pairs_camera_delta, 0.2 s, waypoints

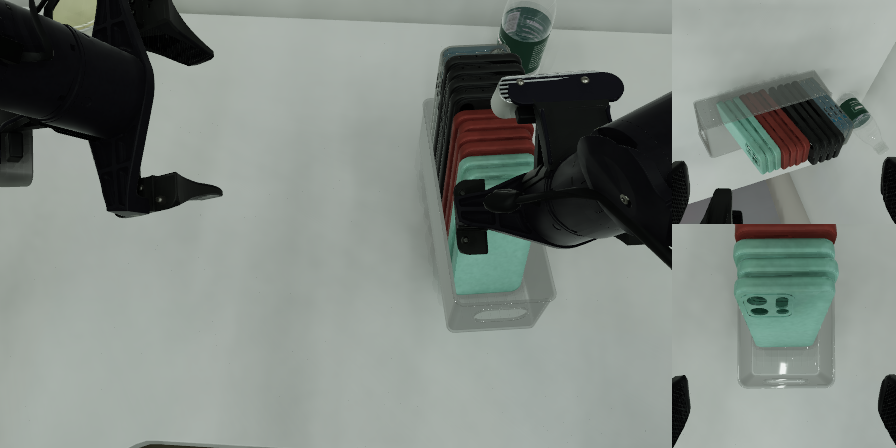R 159 -3 569, -2 15 99, 100 -5 3, 99. L -103 -75 514, 51 10 86, -9 -98 17, 99. Camera 691, 0 -50 -86

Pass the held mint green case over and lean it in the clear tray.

done
